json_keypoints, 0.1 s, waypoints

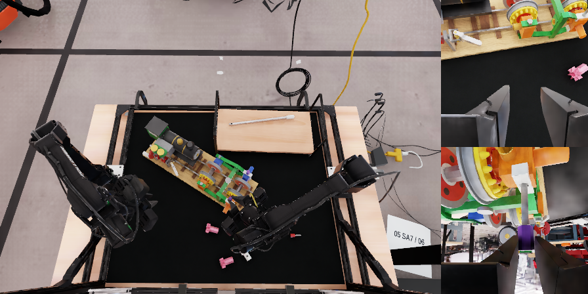R -86 -23 136, 60 57 -57, -69 72 0, 12. L -104 231 216, 35 -50 -79, -72 -69 11, 24. Camera -297 6 1043, 41 1 -91, 1 -100 -1
{"right": {"points": [-157.9, -91.7, 203.5, -75.2, -35.0, 135.7, -97.6, -11.7, 135.6]}, "left": {"points": [-145.8, 290.4, 311.5, -119.3, 215.8, 218.6, -87.7, 246.0, 213.9]}}

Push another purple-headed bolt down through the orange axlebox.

{"right": {"points": [-157.2, -91.2, 194.6, -77.0, -32.6, 126.2, -95.0, -13.6, 126.3]}, "left": {"points": [-144.8, 291.3, 311.3, -118.8, 216.6, 218.5, -88.1, 245.6, 213.5]}}
